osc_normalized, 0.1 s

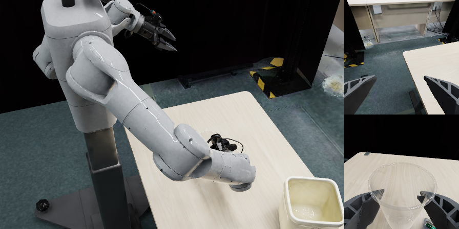R 349 -130 80, -2 91 -42, 100 4 4, 59. L 360 298 254, 79 -23 -56, -28 -96 0, 79. Camera -54 -961 1083, 23 70 -68, 95 -31 0

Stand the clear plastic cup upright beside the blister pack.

[-0.006, 0.004, -0.019, 0.008, 0.006, -0.014, -0.48, 0.000, 0.000, 0.000, 0.000, 0.000, 0.000, -1.00]
